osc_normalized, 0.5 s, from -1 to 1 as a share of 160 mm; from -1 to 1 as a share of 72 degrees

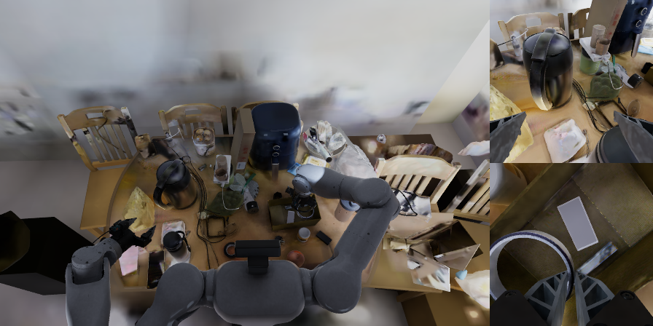R 420 -203 78, 0 1 -100, 58 81 1, 4. L 249 403 305, 75 -32 -57, -37 -93 3, 83. Camera -148 17 1300, 55 2 -83, -1 -100 -2

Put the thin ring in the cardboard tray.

[0.002, 0.001, -0.137, 0.000, 0.000, 0.000, 1.00, 0.000, 0.000, 0.000, 0.000, 0.000, 0.000, -1.00]
